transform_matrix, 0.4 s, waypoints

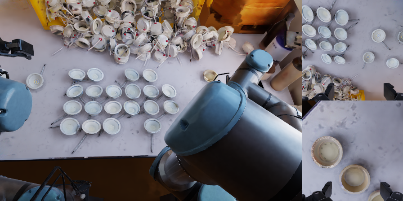R 374 -385 71, 0 0 -100, 73 69 0, 87. L 378 326 372, 43 4 -90, -10 99 0, 88. Camera 1 3 861, 44 -10 -89, -5 -100 8
right matrix: -0.687 0.727 0.001 0.374 0.727 0.687 0.000 -0.385 -0.001 0.001 -1.000 0.071; gripper: 0.087
left matrix: -0.898 -0.103 0.428 0.378 -0.095 0.995 0.041 0.326 -0.430 -0.004 -0.903 0.372; gripper: 0.088

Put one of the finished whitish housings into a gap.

right matrix: -0.823 0.553 0.132 0.367 0.553 0.832 -0.037 -0.323 -0.130 0.043 -0.991 0.229
left matrix: -0.823 -0.533 0.196 0.373 -0.531 0.845 0.064 0.389 -0.200 -0.052 -0.978 0.226
